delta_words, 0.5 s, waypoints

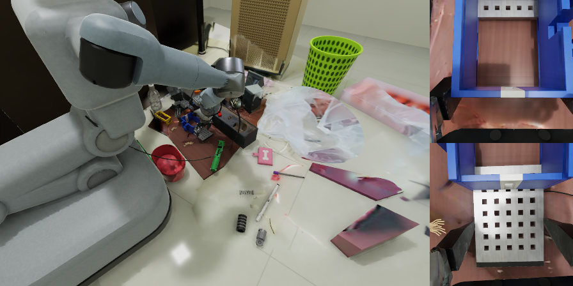R -76 875 890, -15 97 18, 72 -2 70, 82. L -168 876 992, 36 84 -40, -73 -1 -68, 88. Camera 893, 0 74 68, 100 0 0

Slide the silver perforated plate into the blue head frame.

R left 12 down 1 away 12 tipaway 0 close 26 L right 2 up 1 near 2 tipaway 0 close 41
